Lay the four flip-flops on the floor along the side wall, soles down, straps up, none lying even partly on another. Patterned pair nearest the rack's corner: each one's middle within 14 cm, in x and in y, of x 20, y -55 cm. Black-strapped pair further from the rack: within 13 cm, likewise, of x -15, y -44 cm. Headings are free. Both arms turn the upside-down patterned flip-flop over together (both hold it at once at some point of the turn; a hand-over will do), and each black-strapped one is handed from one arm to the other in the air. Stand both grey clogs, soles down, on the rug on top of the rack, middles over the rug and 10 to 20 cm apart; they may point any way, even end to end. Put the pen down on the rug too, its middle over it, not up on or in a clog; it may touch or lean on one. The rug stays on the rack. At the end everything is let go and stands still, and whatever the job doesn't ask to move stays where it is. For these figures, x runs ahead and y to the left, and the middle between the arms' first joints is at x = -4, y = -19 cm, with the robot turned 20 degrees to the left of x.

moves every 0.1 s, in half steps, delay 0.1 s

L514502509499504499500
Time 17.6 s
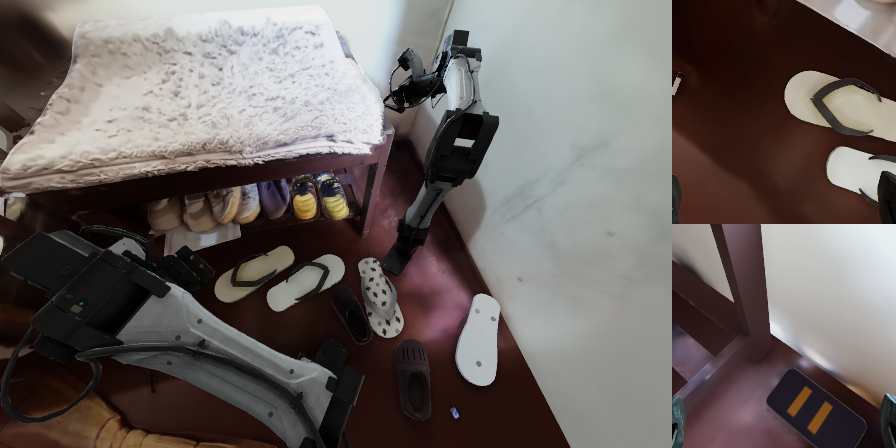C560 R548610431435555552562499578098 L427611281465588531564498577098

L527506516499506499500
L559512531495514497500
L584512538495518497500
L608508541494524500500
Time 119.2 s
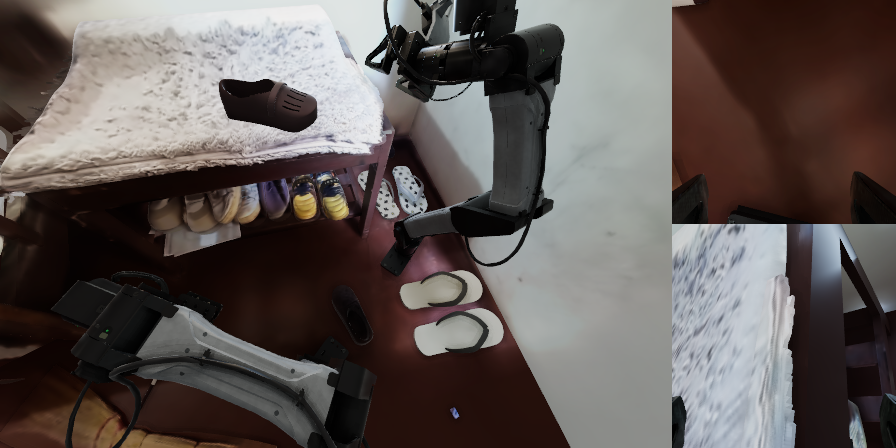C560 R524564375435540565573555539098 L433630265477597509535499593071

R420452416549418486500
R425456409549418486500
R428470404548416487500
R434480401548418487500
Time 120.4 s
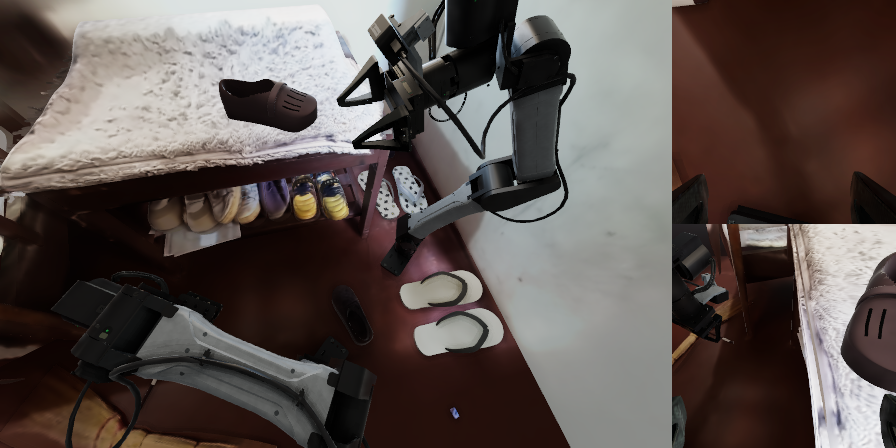C560 R506561324410535474470494595098 L433630266477597509535499593071

R496582386536416489500
R500590388536416489500
R501604392535416488500
R501618398533416486500
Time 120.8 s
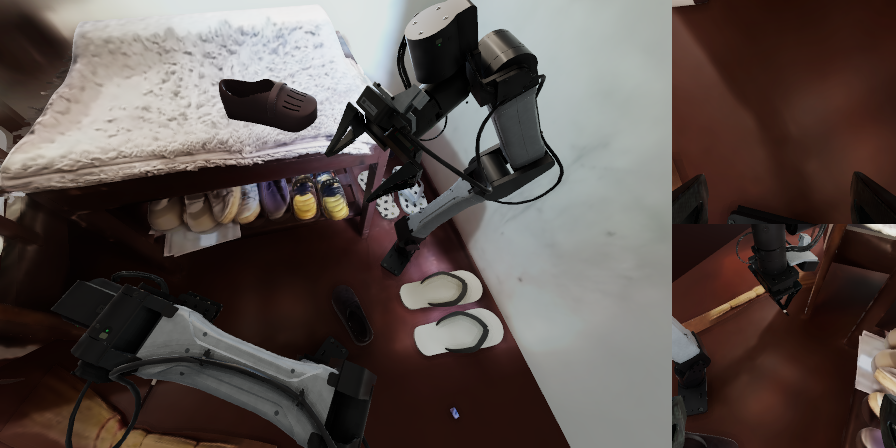C560 R506575307430548447433480572098 L433630266477597509535499593071

R499634405532418482500
R500640409529418482500
R503648419525420483500
R507652427521420484500
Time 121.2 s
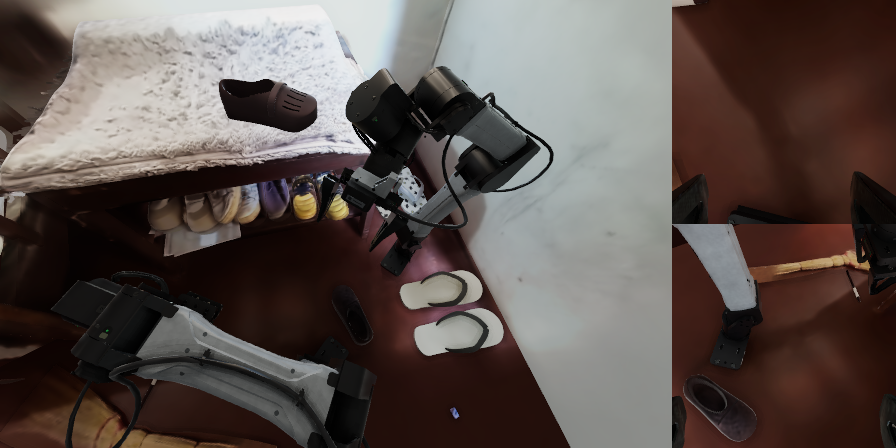C560 R505598295461567437409481537098 L433630266477597509535499593071

R512650438514422485500
R513652446510422484500
R517656459502424485500
R518656466497426484500
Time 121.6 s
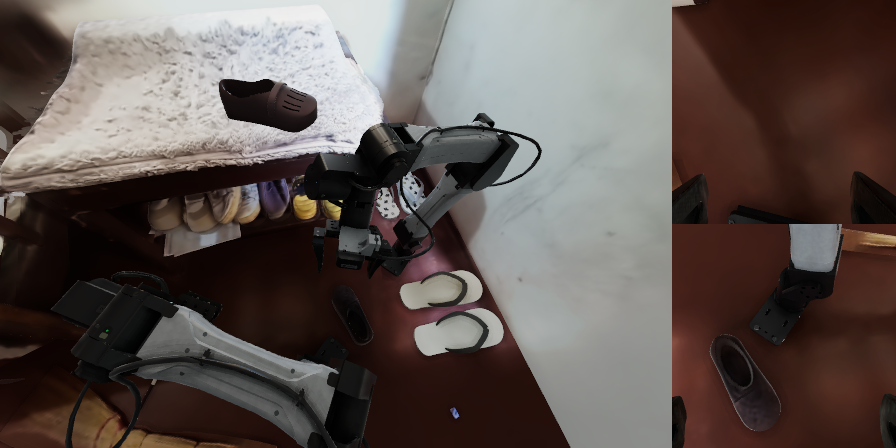C560 R506624288492577436400490501098 L433630266477597509535499593071

R523654474491430484500
R521650481487434485500
R523638487484444488500
R522626491482452489500
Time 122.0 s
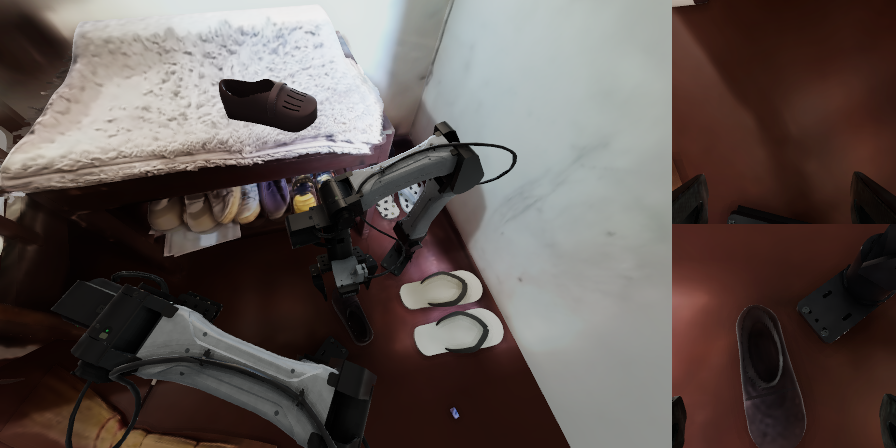C560 R509650287521577440405501469098 L433630266477597509535499593071

R519600494482468492500
R516582494483480493500
R514554495485490492500
R513538494486494491500
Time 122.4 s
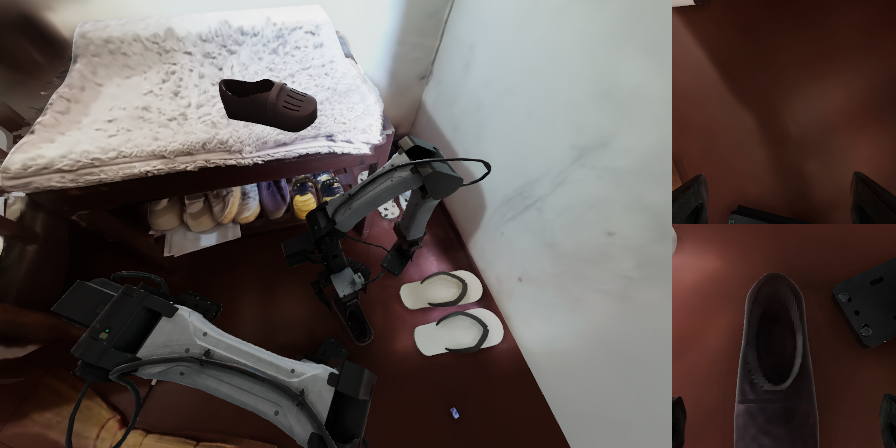C560 R511665287530575441410501456098 L433630266477597509535499593071

R512522492488498492500
R510514491489500491500
R512508492491500490500
R509506492491502490500
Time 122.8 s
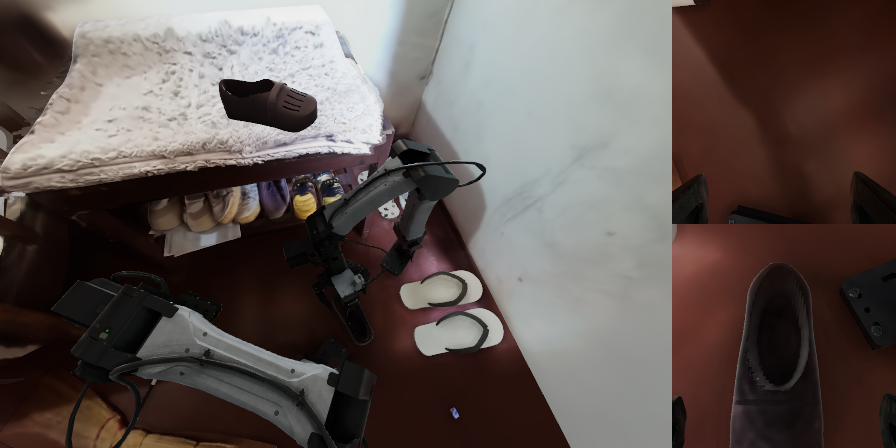C560 R511667287530574441411500454098 L433630266477597509535499593071

R509506492491502490500
R509506492491502490500
R507506493492502491500
R506504495495500494500
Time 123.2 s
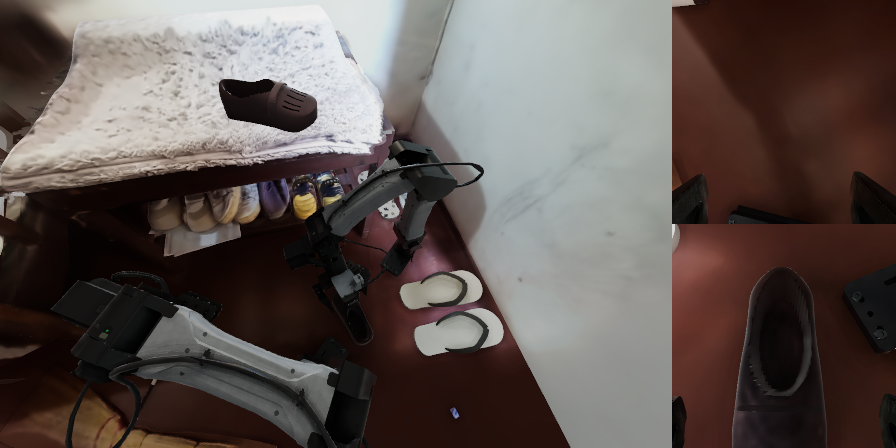C560 R512668287533572439411502454098 L433630266477597509535499593071

R503500497
hold
hold
hold
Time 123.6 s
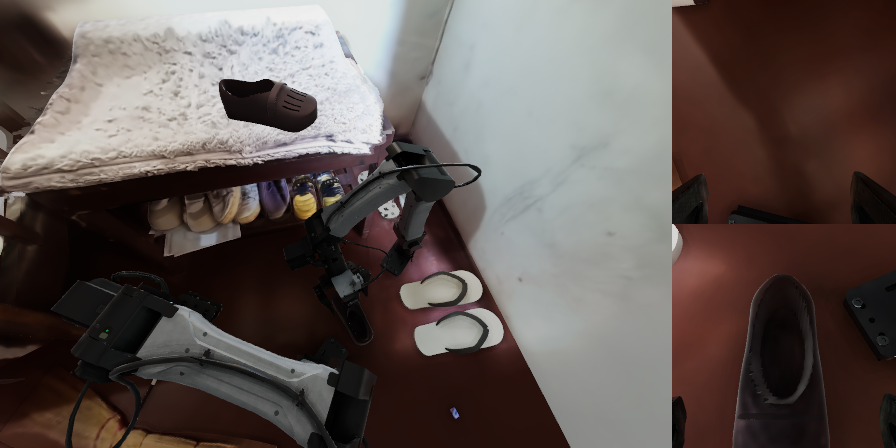C560 R512668286533570437411502454098 L433630266477597509535499593071

hold
R499510501
R499518501
R501534501
R501544501
